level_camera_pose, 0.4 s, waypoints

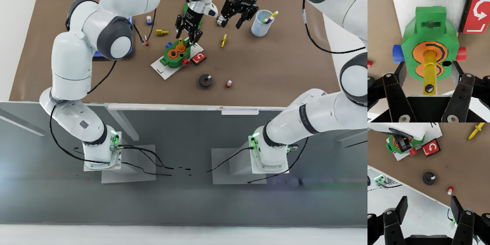R 194 737 646, -33 91 -26, 89 39 24, 71. L 6 907 701, -35 88 -32, 67 0 -74, 68. Camera 1001, 1 95 31, 100 -1 0
R549684411467591474589539524071 L501727425465588468567500426068

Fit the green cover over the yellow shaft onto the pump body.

R546688417466591475588540524066 L497713424464587467567499426068
